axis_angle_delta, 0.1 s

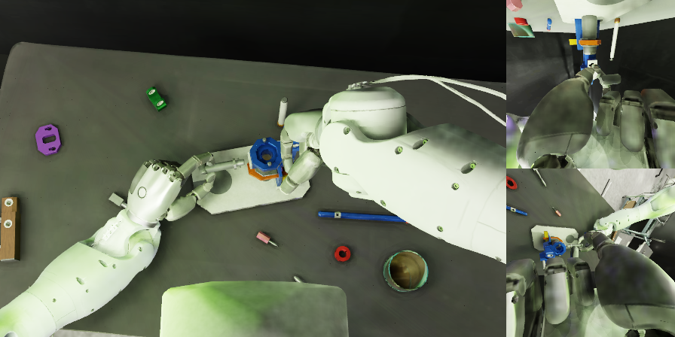R 379 -50 321, -41 21 -89, -87 18 45, 25, tips -50 -73 198, -47 -105 197, -29 -73 101, -9 -77 96, 10 -85 87. L 453 77 116, 51 -79 -34, 69 14 71, 12, tips -41 86 192, -42 106 191, -23 80 98, -2 81 92, 15 86 84. Camera 175 2 1053, 28 0 -96, 0 -100 0

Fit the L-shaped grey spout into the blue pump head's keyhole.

right position: 0.0 0.0 0.0; gripper: 2.7; thumb: 0.0 -0.1 0.0; index: 0.0 0.1 0.0; middle: 0.0 0.0 0.0
left position: 0.0 0.0 0.1; rotation: -0.70 -0.70 0.13 0.1; gripper: 0.0; thumb: 0.0 0.0 0.0; middle: 0.0 0.0 0.0
